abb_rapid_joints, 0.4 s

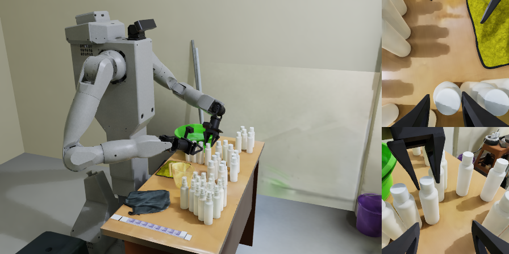R joints 6 -36 37 118 -20 -21 10, 416 27 142, 53 77 -35, 82 -57 0, 57. L joints 20 50 -41 -108 -2 23 70, 448 128 127, -8 -56 -82, -99 16 -1, 34. Camera 973 -1588 884, -33 88 -34, 94 35 0
T_ROB_R: MoveAbsJ [5.6,-36.1,37.4,118.3,-19.8,-20.7,10.5], vmax, fine, tool0;
T_ROB_R: g_MoveTo 57.1;
T_ROB_L: MoveAbsJ [19.8,49.7,-41.2,-107.6,-1.8,23.2,70.3], vmax, fine, tool0;
T_ROB_L: g_MoveTo 34.3;

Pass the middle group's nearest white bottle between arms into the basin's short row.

T_ROB_R: g_MoveTo 57.6;
T_ROB_L: MoveAbsJ [20.5,53.9,-37.5,-109.9,1.8,23.2,73.9], vmax, fine, tool0;
T_ROB_L: g_MoveTo 55.4;
